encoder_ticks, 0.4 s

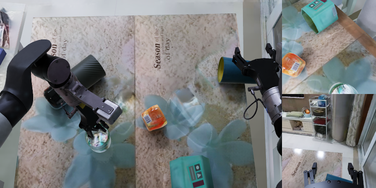R joints 10 9 3 -115 9 53 8, 567 -228 257, 94 14 -30, 15 -99 -2, 71. L joints -81 37 101 -65 -27 -14 -76, 431 144 85, -28 -41 -87, -81 58 -1, 4. Camera 121 43 1077, 38 0 -93, 0 -100 0
2164,2156,2085,738,2152,2646,2136,71,1127,2469,3200,1303,1737,1889,1181,4

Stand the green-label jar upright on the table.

2164,2156,2085,738,2152,2646,2136,71,1100,2450,3276,1321,1700,1865,1219,0
